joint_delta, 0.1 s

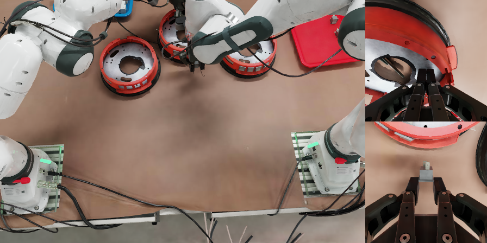R joints 51 19 1 -124 1 141 41, 333 -80 72, -4 0 -100, 17 -98 -1, 24. L joints -46 61 9 -59 -38 126 -92, 568 -73 48, -11 -39 -92, 94 -33 3, 0. Camera -249 8 1085, 34 -2 -94, -7 -100 0

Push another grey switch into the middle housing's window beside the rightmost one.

R506524488522475514505476 L502512495486496510515499
